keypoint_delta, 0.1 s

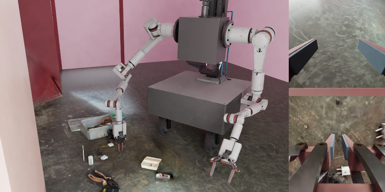R -160 922 1507, 0 100 0, -91 0 -41, 14. L 349 780 1008, -43 69 -59, -83 -4 56, 78. Base. Camera 955, 0 34 94, 100 0 0

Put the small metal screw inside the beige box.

R499509500496499498504499502 L500500500500500500500500500
